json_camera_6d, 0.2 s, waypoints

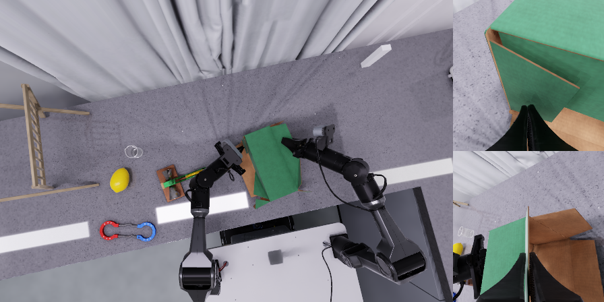R 200 -34 703, -74 -38 56, 66 -22 72, 3. L 56 -8 797, 61 -49 63, 66 75 -6, 0. Camera 867, 0 -8 -100
{"right": {"position": [0.200, -0.034, 0.703], "rotation": [0.152, -0.896, -0.418, 0.658, -0.223, 0.719], "gripper": 0.003}, "left": {"position": [0.056, -0.008, 0.797], "rotation": [0.441, -0.448, -0.778, 0.661, 0.748, -0.055], "gripper": 0.000}}

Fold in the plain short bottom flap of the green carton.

{"right": {"position": [0.201, -0.034, 0.715], "rotation": [0.137, -0.899, -0.416, 0.675, -0.223, 0.703], "gripper": 0.000}, "left": {"position": [0.075, -0.007, 0.792], "rotation": [0.434, -0.443, -0.784, 0.648, 0.759, -0.069], "gripper": 0.000}}
